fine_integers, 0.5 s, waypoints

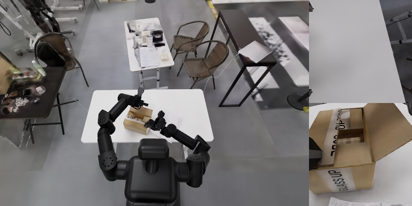R 433 83 118, 28 60 -75, -30 -69 -66, 0. L 648 135 135, 47 -14 -87, -29 -96 0, 107. Camera -178 -25 1359, 56 3 -83, 4 -100 -1
43261,8271,11821,-23758,5083,-2092,0,64806,13478,13468,29418,-4347,7697,10660

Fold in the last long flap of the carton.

43071,8112,10969,-23924,5178,-1982,0,58677,15301,14486,29461,-4359,7589,10660
